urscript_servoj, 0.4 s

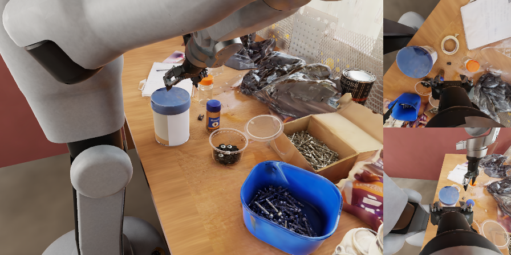R joints 51 53 -99 130 83 -20 -12, 256 58 244, -6 63 -77, 100 10 0, 79. L joints 107 48 -41 -124 63 -27 8, 381 209 163, 17 -17 -97, 67 74 -1, 80. Camera 27 -646 653, 28 75 -60, 94 -35 0
servoj([0.8867, 0.9233, -1.7207, 2.2758, 1.4538, -0.3577, -0.2015]) # right
rq_move(56) # right
servoj([1.8634, 0.8299, -0.7206, -2.1676, 1.1053, -0.4723, 0.1319]) # left
rq_move(54) # left

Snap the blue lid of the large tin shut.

halt
